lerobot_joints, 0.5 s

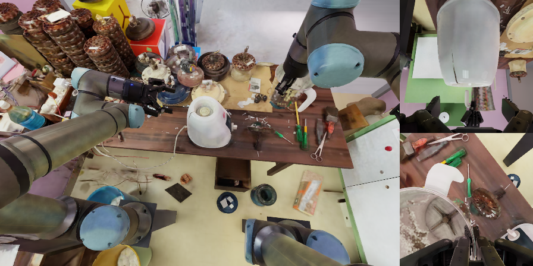R joints 87 -94 102 -104 -94 -55, 487 -220 288, 8 -7 -99, -79 61 -11, 6. L joints 87 -84 128 -150 -159 74, 435 169 263, 5 -94 -35, 100 5 0, 88. Camera 77 10 773, 42 8 -91, 10 -99 -4
{"right_j1.pos": 86.7, "right_j2.pos": -94.1, "right_j3.pos": 102.2, "right_j4.pos": -103.9, "right_j5.pos": -93.9, "right_j6.pos": -55.1, "right_grip.pos": 6, "left_j1.pos": 86.8, "left_j2.pos": -84.3, "left_j3.pos": 128.5, "left_j4.pos": -149.8, "left_j5.pos": -159.5, "left_j6.pos": 74.2, "left_grip.pos": 100}

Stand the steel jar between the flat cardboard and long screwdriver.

{"right_j1.pos": 77.7, "right_j2.pos": -88.3, "right_j3.pos": 112.3, "right_j4.pos": -120.5, "right_j5.pos": -93.2, "right_j6.pos": -64.0, "right_grip.pos": 0, "left_j1.pos": 86.8, "left_j2.pos": -84.3, "left_j3.pos": 128.5, "left_j4.pos": -149.8, "left_j5.pos": -159.5, "left_j6.pos": 74.2, "left_grip.pos": 100}
